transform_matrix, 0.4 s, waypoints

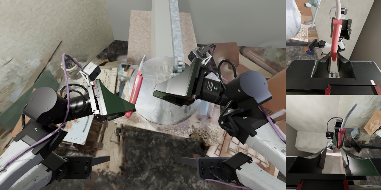R 209 -31 731, 28 96 5, 8 3 -100, 54. L 172 46 697, 29 -96 -2, 2 -2 100, 19. Camera 61 16 1135, 31 -1 -95, 1 -100 1
right matrix: 0.956 0.077 0.282 0.209 -0.284 0.025 0.958 -0.031 0.067 -0.997 0.046 0.731; gripper: 0.054
left matrix: 0.957 0.016 0.288 0.172 0.288 -0.020 -0.957 0.046 -0.010 1.000 -0.024 0.697; gripper: 0.019

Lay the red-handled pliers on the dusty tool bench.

right matrix: 0.949 0.089 0.301 0.209 -0.263 -0.297 0.918 -0.104 0.171 -0.951 -0.259 0.706
left matrix: 0.956 0.005 0.294 0.172 0.289 -0.199 -0.936 0.122 0.054 0.980 -0.192 0.681; gripper: 0.000
